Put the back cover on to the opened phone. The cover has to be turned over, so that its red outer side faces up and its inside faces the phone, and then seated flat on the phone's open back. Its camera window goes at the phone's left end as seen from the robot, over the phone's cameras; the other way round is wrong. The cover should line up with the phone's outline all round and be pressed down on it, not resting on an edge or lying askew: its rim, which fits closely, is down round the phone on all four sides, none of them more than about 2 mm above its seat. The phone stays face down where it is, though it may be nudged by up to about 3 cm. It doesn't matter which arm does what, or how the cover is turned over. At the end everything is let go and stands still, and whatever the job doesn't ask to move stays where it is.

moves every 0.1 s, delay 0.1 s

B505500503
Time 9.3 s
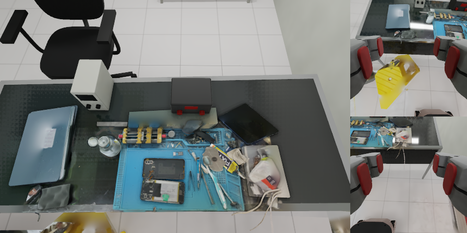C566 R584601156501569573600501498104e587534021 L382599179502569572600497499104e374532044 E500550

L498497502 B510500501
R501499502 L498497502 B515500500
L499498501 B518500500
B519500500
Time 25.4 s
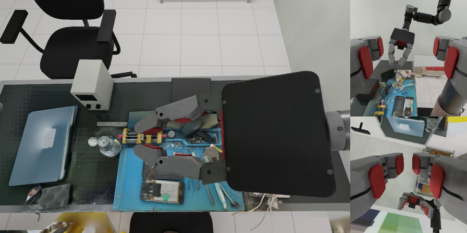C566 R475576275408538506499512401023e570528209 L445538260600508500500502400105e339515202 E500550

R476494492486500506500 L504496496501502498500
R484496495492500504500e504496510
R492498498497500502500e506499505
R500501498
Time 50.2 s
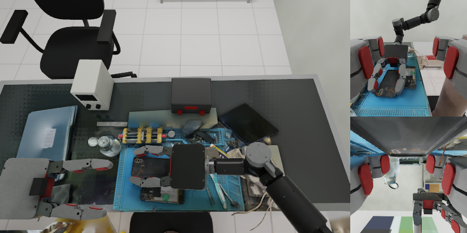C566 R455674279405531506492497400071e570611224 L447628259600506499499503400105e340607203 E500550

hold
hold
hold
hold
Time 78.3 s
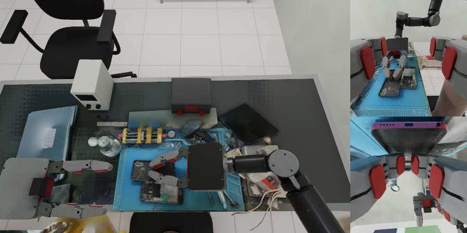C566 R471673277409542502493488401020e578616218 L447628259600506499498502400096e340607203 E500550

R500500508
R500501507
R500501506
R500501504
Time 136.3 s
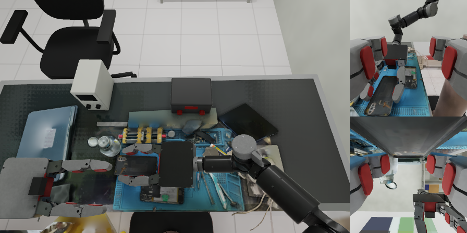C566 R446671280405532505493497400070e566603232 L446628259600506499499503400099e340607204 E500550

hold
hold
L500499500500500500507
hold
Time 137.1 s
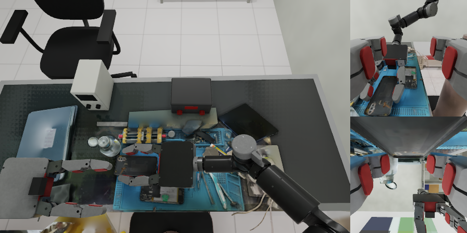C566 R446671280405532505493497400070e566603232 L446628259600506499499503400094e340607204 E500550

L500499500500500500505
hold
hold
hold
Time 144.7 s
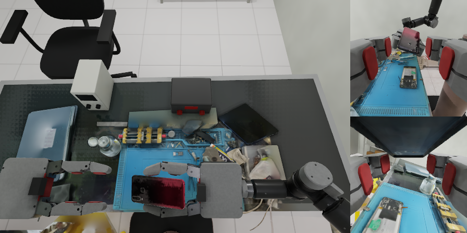C566 R472639258400500502502481598070e607614213 L446628259600506499499503400077e340607203 E500550

R501500500480500500500
R500499500488500500500
R500500500494500500500 L500499500500500500505
hold
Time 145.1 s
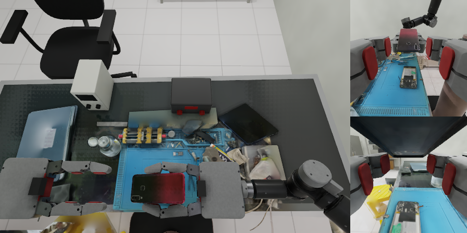C566 R472639258400500502502503600070e608612214 L446628259600506499499503400075e340607203 E500550

hold
L500500500500500500507
hold
hold
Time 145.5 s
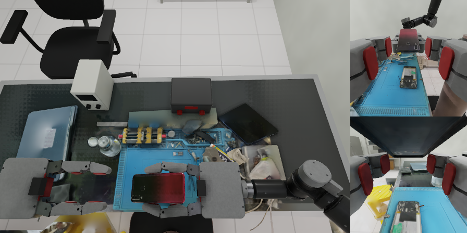C566 R473639258400500502502503600070e608612215 L446628259600506499499503400070e340607203 E500550

L500500500500500500505
hold
hold
hold
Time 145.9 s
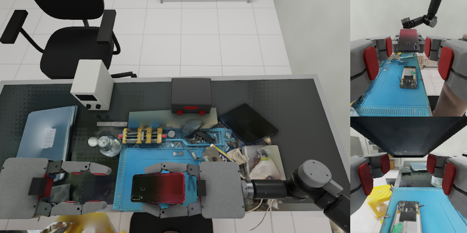C566 R473639258400500502502503600070e608612215 L446628259600506499499503400070e340607203 E500550

L500499500500500500506
hold
hold
hold
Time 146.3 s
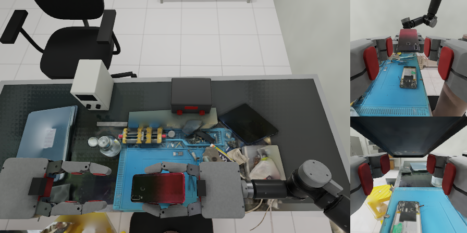C566 R473639258400500502502503600070e608612215 L446628259600506499499503400074e340607203 E500550

hold
hold
hold
L500500500500500500507
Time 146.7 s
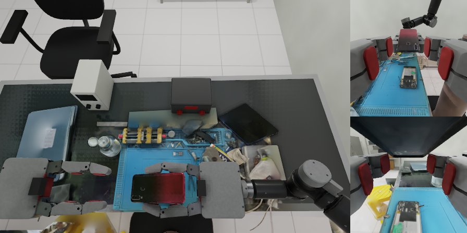C566 R473639258400500502502503600070e608612215 L446628259600506499499503400077e340607203 E500550

hold
hold
hold
hold
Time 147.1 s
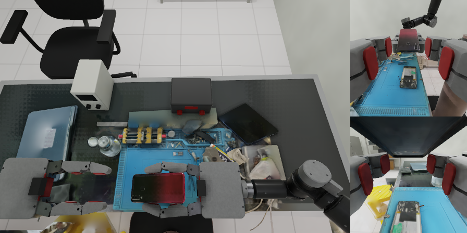C566 R473639258400500502502503600070e608612215 L446628259600506499499503400077e340607203 E500550

hold
hold
L500499500500500500506
hold
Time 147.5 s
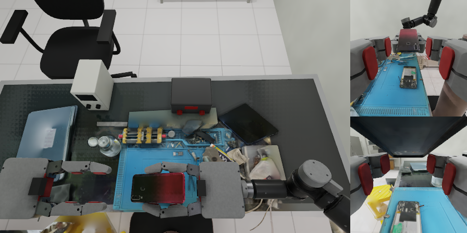C566 R473639258400500502502503600070e608612215 L446628259600506499499503400076e340607203 E500550

hold
hold
hold
hold
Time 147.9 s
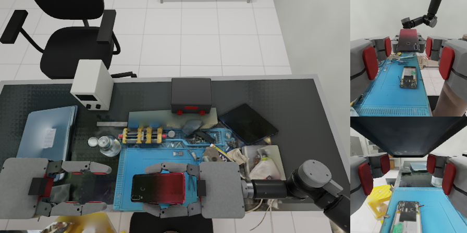C566 R473639258400500502502503600070e608612215 L446628259600506499499503400071e340607203 E500550

hold
L500500500500500500506
hold
hold
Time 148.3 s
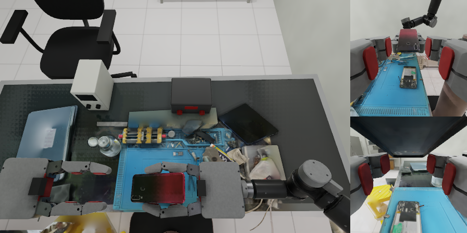C566 R473639258400500502502503600070e608612215 L446628259600506499499503400071e340607203 E500550

hold
hold
hold
hold
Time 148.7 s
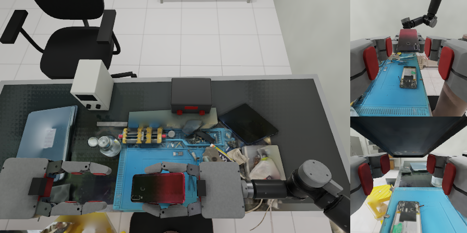C566 R473639258400500502502503600070e608612215 L446628259600506499499503400070e340607203 E500550

L500500500500500500507
hold
hold
L500499500500500500505
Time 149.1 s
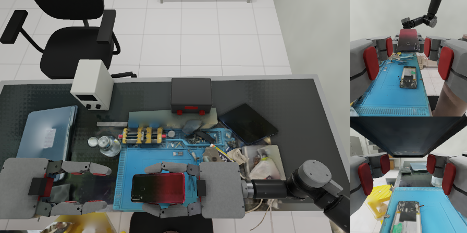C566 R473639258400500502502503600070e608612215 L446628259600506499499503400073e340607203 E500550

hold
hold
hold
L500500500500500500505
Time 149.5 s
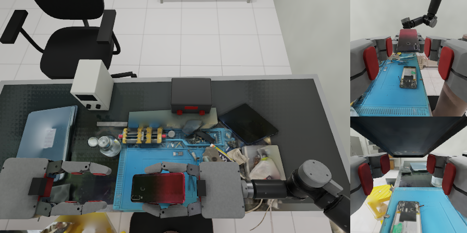C566 R473639258400500502502503600070e608612215 L446628259600506499499503400077e340607203 E500550

hold
hold
L500499500500500500506
hold
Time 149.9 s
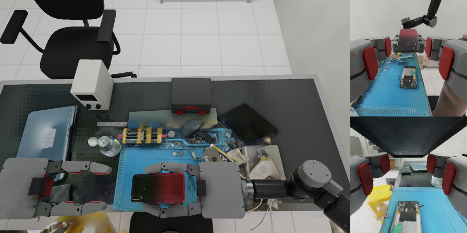C566 R473639258400500502502503600070e608612215 L446628259600506499499503400076e340607203 E500550

hold
hold
L500500500500500500506
hold
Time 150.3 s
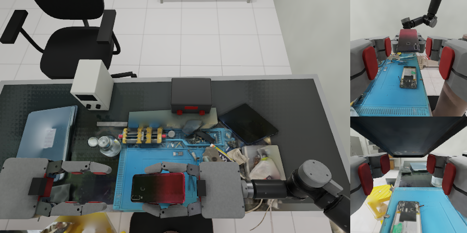C566 R473639258400500502502503600070e608612215 L446628259600506499499503400074e340607203 E500550

hold
L500500500500500500506
hold
hold
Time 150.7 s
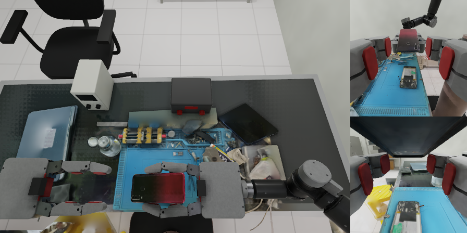C566 R473639258400500502502503600070e608612215 L446628259600506499499503400072e340607203 E500550

hold
L500499500500500500506
hold
hold
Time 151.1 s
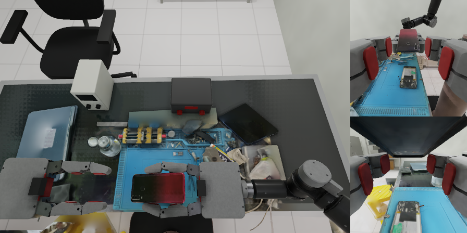C566 R473639258400500502502503600070e608612215 L446628259600506499499503400070e340607203 E500550

L500500500500500500506
hold
hold
hold
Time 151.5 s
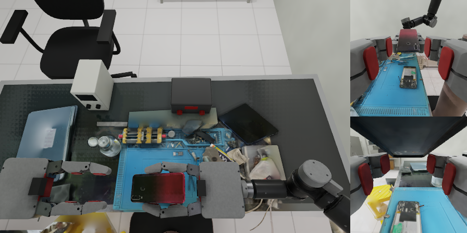C566 R473639258400500502502503600070e608612215 L446628259600506499499503400071e340607203 E500550

L500500500500500500507
hold
hold
L500499500500500500505
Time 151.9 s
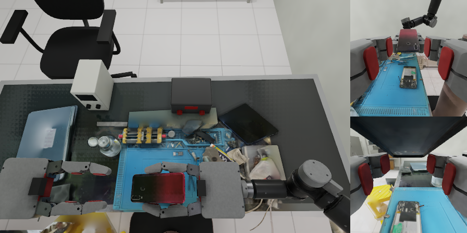C566 R473639258400500502502503600070e608612215 L446628259600506499499503400077e340607203 E500550

hold
hold
hold
L500500500500500500506
